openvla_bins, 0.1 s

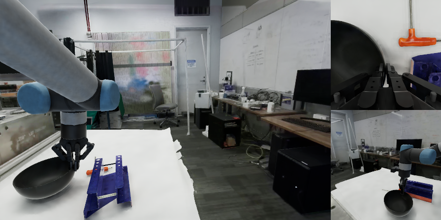R -316 192 563, -10 98 18, 96 4 29, 5. Camera 367, -4 -98 -21

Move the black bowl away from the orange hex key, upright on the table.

128 128 128 128 128 128 0
